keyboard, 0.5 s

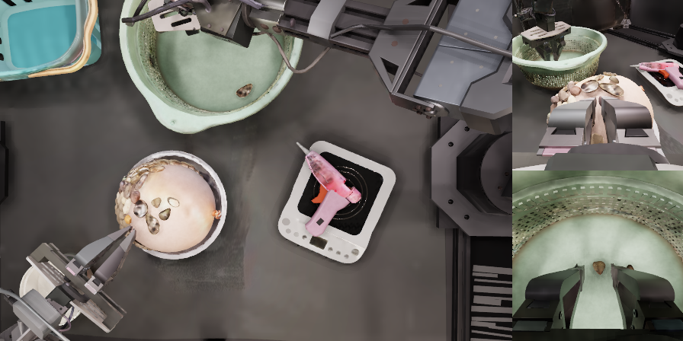R -127 660 236, -7 97 22, 97 1 26, 29. L -227 536 -107, 63 27 72, 75 0 -66, 2. Camera 689, -8 100 -3, 100 8 0

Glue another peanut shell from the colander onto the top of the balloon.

R> f1 w1
